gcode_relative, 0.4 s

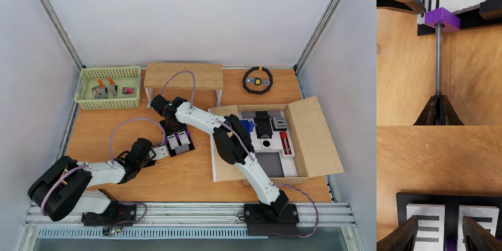R 348 77 29, 18 8 -98, 35 -94 -1, 43. L 267 172 30, 72 -16 -68, -69 -32 -65, 6. Camera -167 3 961, 50 0 -86, 0 -100 0

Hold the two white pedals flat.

T1 G91 G1 X0.2 Y-0.7 Z0.3 A0.0 B0.0 C0.0 S44.0
T2 G91 G1 X10.3 Y-20.0 Z-0.2 A0.7 B0.6 C-1.9 S0.0
